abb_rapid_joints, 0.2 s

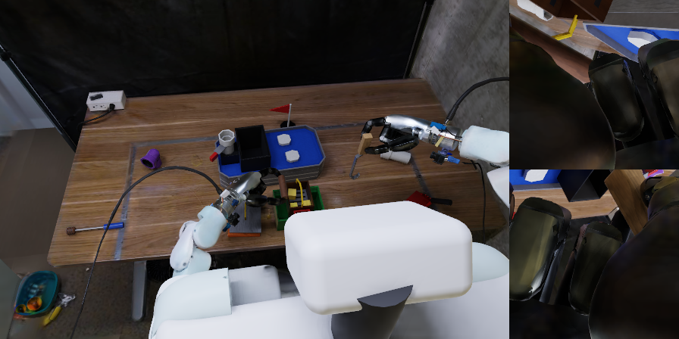R joints -88 -51 45 -134 20 -9 45, 397 -211 337, -4 90 -43, -100 -2 5, 14, tips 38 -145 240, 38 -169 240, 32 -137 143, 51 -142 133, 63 -144 118. L joints 80 22 7 -127 29 -6 -28, 404 4 152, 0 -82 -58, 100 0 -1, 72, tips -50 127 237, -53 214 236, -17 148 143, 1 155 132, 19 160 122. Camera -149 142 1039, 58 -7 -81, -12 -99 0
T_ROB_R: MoveAbsJ [-88.4,-51.1,44.6,-134.2,20.1,-9.5,44.5], vmax, fine, tool0;
T_ROB_R: g_MoveTo 14.5;
T_ROB_R: Set_thumb [37.8,-145.0,239.9];
T_ROB_R: Set_index [38.3,-168.6,240.4];
T_ROB_R: Set_middle [31.6,-137.2,143.4];
T_ROB_R: Set_ring [50.8,-141.5,132.6];
T_ROB_R: Set_little [62.6,-143.7,118.4];
T_ROB_L: MoveAbsJ [80.5,21.7,6.8,-127.0,28.5,-5.6,-28.0], vmax, fine, tool0;
T_ROB_L: g_MoveTo 71.7;
T_ROB_L: Set_thumb [-49.8,126.9,237.2];
T_ROB_L: Set_index [-53.2,214.0,236.3];
T_ROB_L: Set_middle [-17.1,148.3,143.2];
T_ROB_L: Set_ring [0.9,155.3,131.8];
T_ROB_L: Set_little [18.8,160.2,121.8];

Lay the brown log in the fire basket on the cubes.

T_ROB_R: g_MoveTo 0.0;
T_ROB_R: Set_thumb [38.0,-144.7,240.0];
T_ROB_R: Set_index [38.4,-168.4,240.3];
T_ROB_R: Set_little [62.5,-143.8,118.3];
T_ROB_L: MoveAbsJ [79.4,20.6,9.7,-125.9,31.0,-5.3,-26.4], vmax, fine, tool0;
T_ROB_L: g_MoveTo 28.8;
T_ROB_L: Set_thumb [-50.1,126.2,237.1];
T_ROB_L: Set_index [-53.0,213.4,236.3];
